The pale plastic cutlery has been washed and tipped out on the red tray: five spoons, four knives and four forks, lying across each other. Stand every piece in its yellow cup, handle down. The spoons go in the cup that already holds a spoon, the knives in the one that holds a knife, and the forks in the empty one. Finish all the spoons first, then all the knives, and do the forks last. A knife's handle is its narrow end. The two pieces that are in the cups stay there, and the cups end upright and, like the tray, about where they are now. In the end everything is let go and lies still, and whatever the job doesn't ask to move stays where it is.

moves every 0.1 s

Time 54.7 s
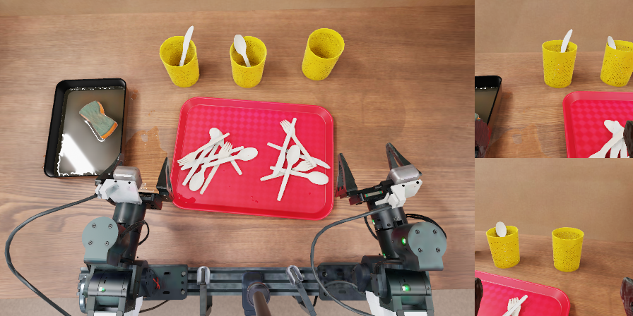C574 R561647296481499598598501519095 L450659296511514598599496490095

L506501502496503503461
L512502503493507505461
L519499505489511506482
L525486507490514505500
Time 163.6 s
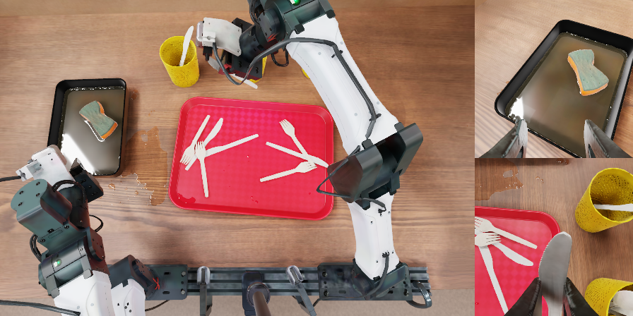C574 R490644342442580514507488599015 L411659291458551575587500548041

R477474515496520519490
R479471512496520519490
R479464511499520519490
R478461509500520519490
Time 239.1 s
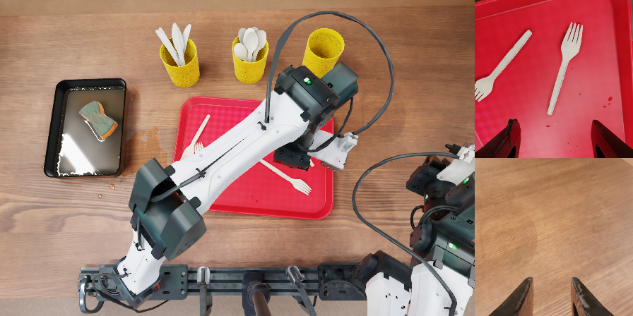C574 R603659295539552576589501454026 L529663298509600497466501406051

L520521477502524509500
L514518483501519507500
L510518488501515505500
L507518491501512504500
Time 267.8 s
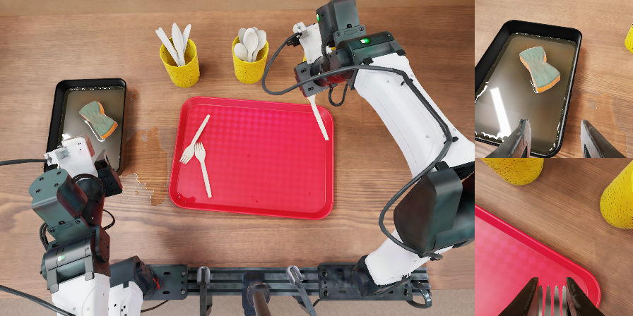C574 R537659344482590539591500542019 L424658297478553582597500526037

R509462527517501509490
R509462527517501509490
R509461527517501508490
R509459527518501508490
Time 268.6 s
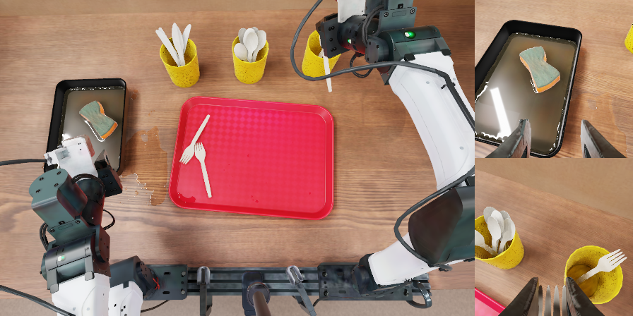C574 R543636362471564571592499539019 L424658297478553582597500526037

R511462529520502509490
R511466530521502510490
R512479530520502511490
R513497528516502511490
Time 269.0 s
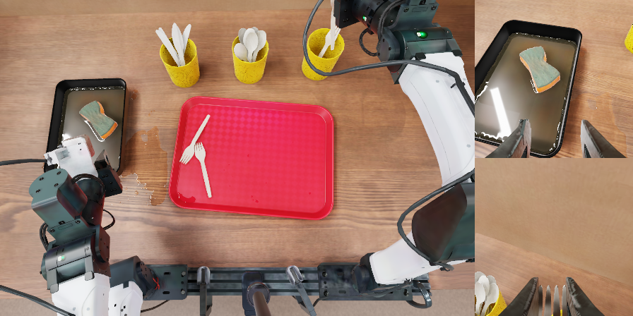C574 R547619373467534588593496536019 L424658297478553582597500526037

R512518526508502509490
R511532528503502507490
R509548524497501505490
R509556519494501503490
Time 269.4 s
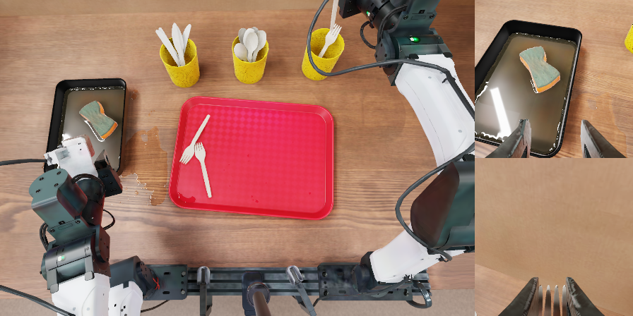C574 R550620379466521592594497535019 L424658297478553582597500526037

R507557510493501502490
R506554505494501502490
R505556502494501502490
R506558501494501502490
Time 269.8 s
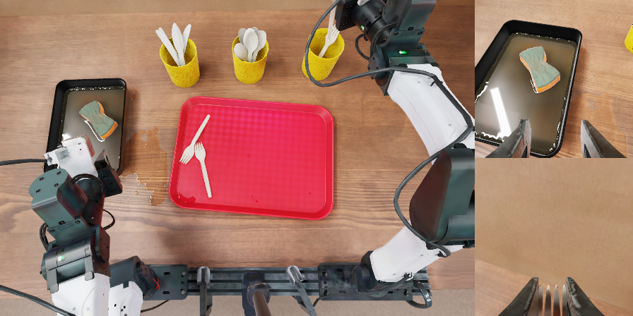C574 R551629379466520592594497535019 L424658297478553582597500526037

R506561500493501502490
R506561500492501502490
R505550501493501501490
R505547501493501501490
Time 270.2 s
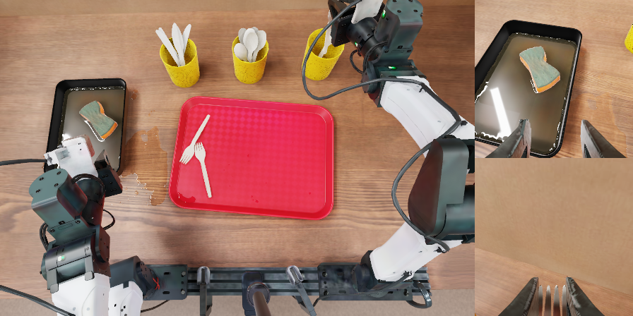C574 R551639378466522591594498535019 L424658297478553582597500526037

R505543500495501501490
R505545500495501501490
R505541501493501501490
R505539501493501501490
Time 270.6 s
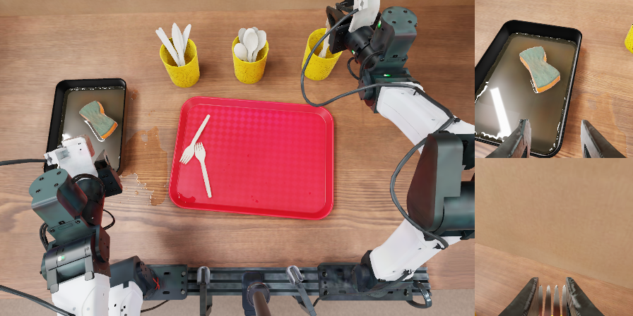C574 R552644378466522592594498535019 L424658297478553582597500526037

R505535501495501501490
R505537500495501501490
R505538500494501501490
R505538500493501501490
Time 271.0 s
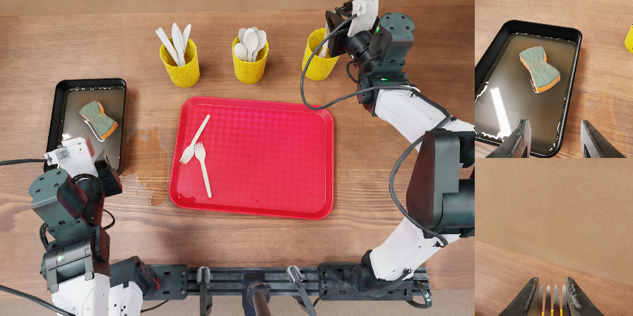C574 R552647377466522591594498535019 L424658297478553582597500526037

R505536500494501501490
R504533501495501501490
R504532501494501501490
R504530501494501501490
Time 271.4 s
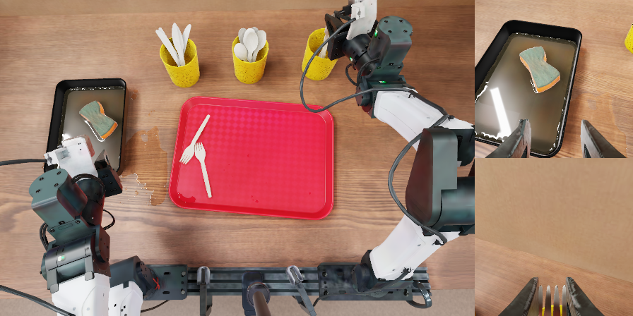C574 R552649377466522591594498535019 L424658297478553582597500526037

R504528501495501501490
R504528501495501501490
R504528501494501501490
R503524500494501501490
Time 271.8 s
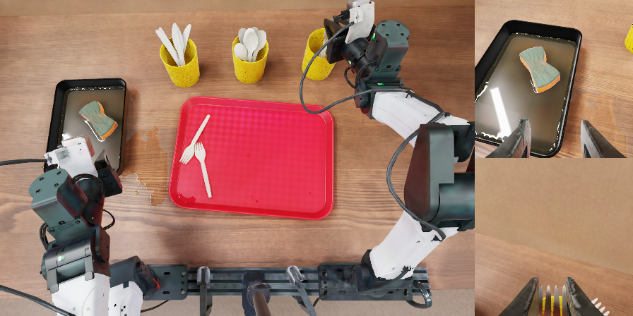C574 R553654377466524591594500535019 L424658297478553582597500526037

R502512500497501501515
R501504500499501501515
R501502500500500500513
hold
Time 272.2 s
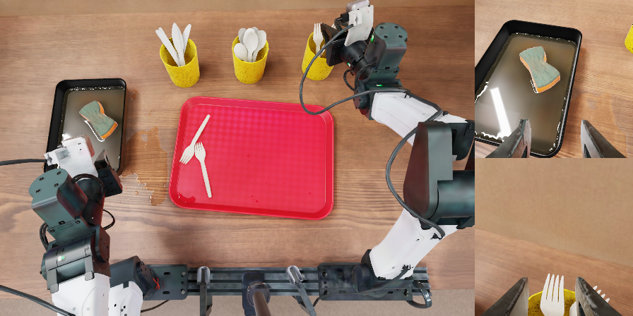C574 R553656377466526591594501535033 L424658297478553582597500526037

hold
hold
hold
hold
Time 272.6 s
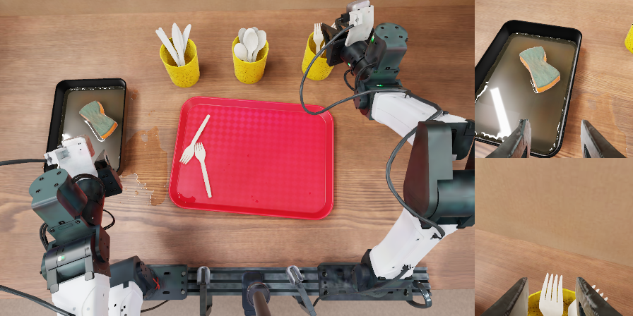C574 R553656377467526591594501534033 L424658297478553582597500526037

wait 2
R501497496
R502494492
R504486486
R506475482
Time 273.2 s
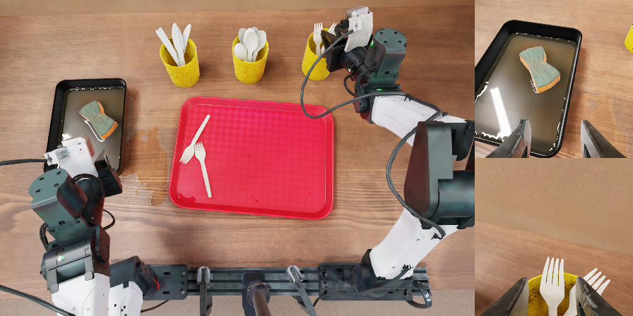C574 R554660374467529590594503534033 L424658297478553582597500526037

R504463478502498499500
R501457477503495499500
R491463477501490497500
R483474477498486496500
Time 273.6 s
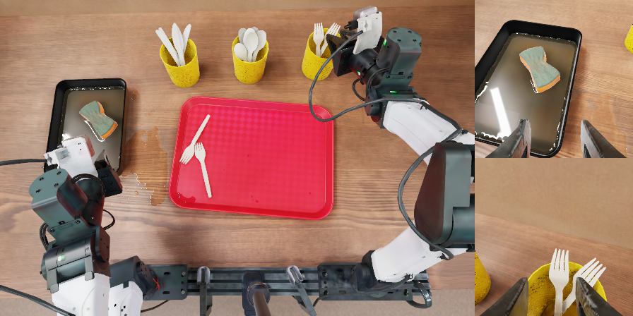C574 R554655367463535586592504538033 L424658297478553582597500526037

R475482478496481494500
R471480481497478493500
R467472484500476491500
R466466487503475491500
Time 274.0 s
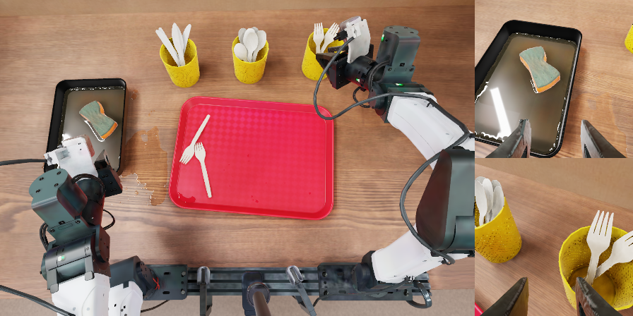C574 R548661360450551570584508554033 L424658297478553582597500526037

R462467486504473490500
R462470486504473490500
R463475486504473490500
R464483487504473489500
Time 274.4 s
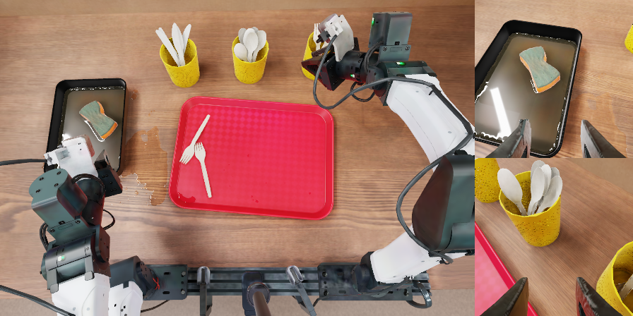C574 R538657353440561551568506573033 L424658297478553582597500526037

R465490488503473488500
R466493488503473488500
R467492488504473488500
R467491488505474488500
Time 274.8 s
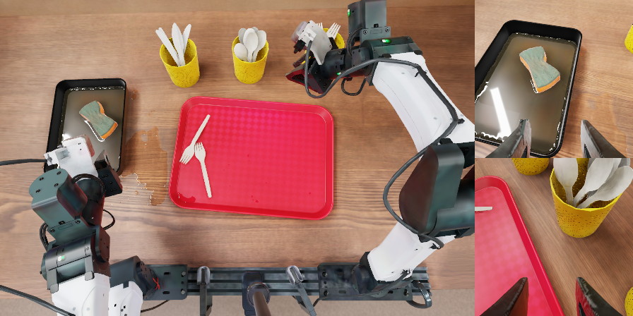C574 R529659347437572530548506588033 L424658297478553582597500526037

R467492488506474488500
R469494489506474487500
R471496489507475486500
R472498490508475486500
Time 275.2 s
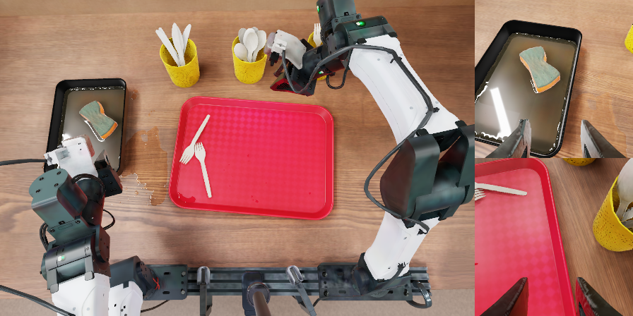C574 R519660341441580512524503597033 L424658297478553582597500526037

R472498489508475486500
R472498489509475486500
R473499489509475485500
R473500488509475485500
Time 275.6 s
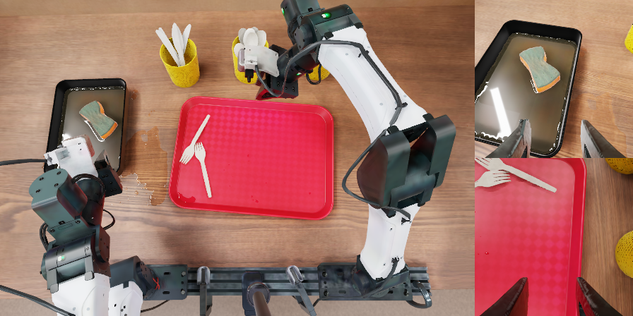C574 R510662336451587500499499600033 L424658297478553582597500526037

R474501489510475486500
R475501489511476486500
R476501488511476486500
R475500488511476487500
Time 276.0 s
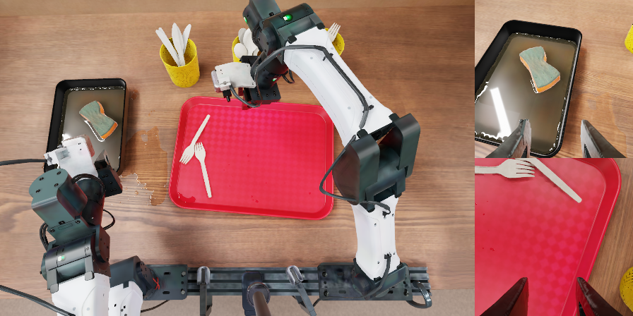C574 R501664331464593495474495596033 L424658297478553582597500526037

R475501488512475487500
R476502488512476487500
R476502487513476488500
R477501488513476488500
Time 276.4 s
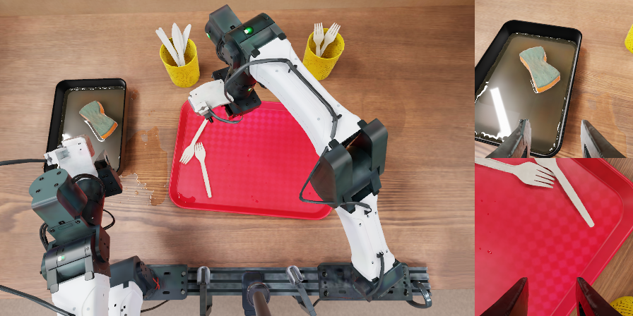C574 R492667325476597496450491586033 L424658297478553582597500526037

R477500487514476488500
R477501488514476489500
R477501487515476490500
R477500488515476490500
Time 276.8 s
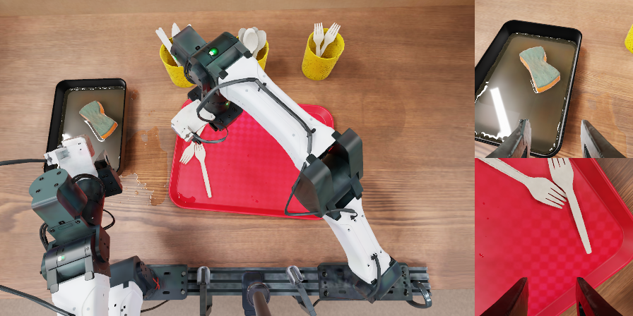C574 R484669320487599502430489570033 L424658297478553582597500526037

R477501488515476491500
R476502489516475491500
R477503491516476492500
R481505490514478492500
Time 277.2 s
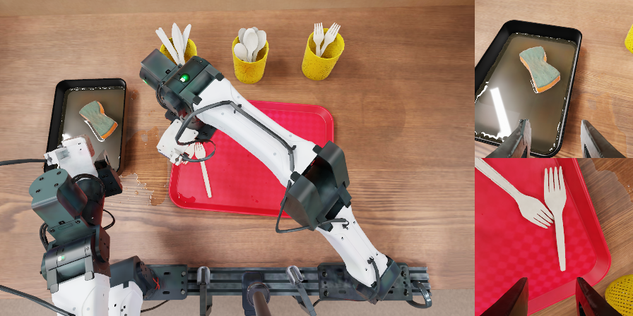C574 R474670316490599514414484549033 L424658297478553582597500526037

R490505493510484493500
R495506496509488494500
R496506499508491495500
R497503499507492496500
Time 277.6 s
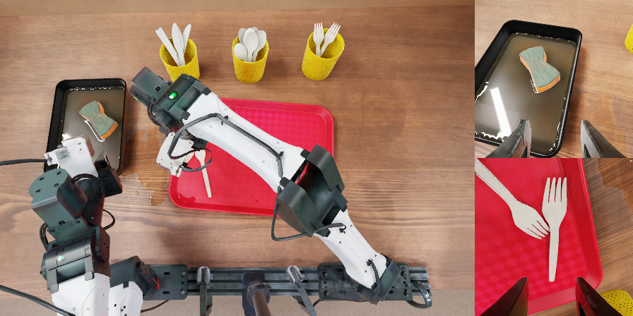C574 R472675315492598519409485538033 L424658297478553582597500526037

R496497498506493498500
R498498498504495498500
R500497500504496498500
R499498501504497499500
